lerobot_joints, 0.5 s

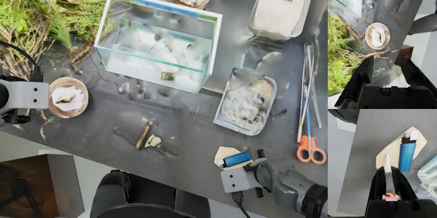R joints -68 -101 109 -44 5 28 33, 117 -242 34, -2 1 -100, 97 24 -2, 15. L joints -69 95 -56 -3 -19 16 -82, 257 251 158, 4 -23 -97, -100 -2 -4, 55. Camera 146 5 850, 15 -4 -99, 1 -100 5
{"right_j1.pos": -67.7, "right_j2.pos": -100.9, "right_j3.pos": 108.6, "right_j4.pos": -44.4, "right_j5.pos": 4.9, "right_j6.pos": 27.7, "right_j7.pos": 32.8, "right_grip.pos": 19, "left_j1.pos": -69.4, "left_j2.pos": 95.3, "left_j3.pos": -55.5, "left_j4.pos": -3.3, "left_j5.pos": -19.4, "left_j6.pos": 16.3, "left_j7.pos": -82.3, "left_grip.pos": 68}

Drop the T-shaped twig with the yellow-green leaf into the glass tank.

{"right_j1.pos": -67.5, "right_j2.pos": -100.2, "right_j3.pos": 108.8, "right_j4.pos": -44.3, "right_j5.pos": 4.9, "right_j6.pos": 28.6, "right_j7.pos": 32.2, "right_grip.pos": 38, "left_j1.pos": -69.4, "left_j2.pos": 95.3, "left_j3.pos": -55.5, "left_j4.pos": -3.3, "left_j5.pos": -19.4, "left_j6.pos": 16.3, "left_j7.pos": -82.3, "left_grip.pos": 69}
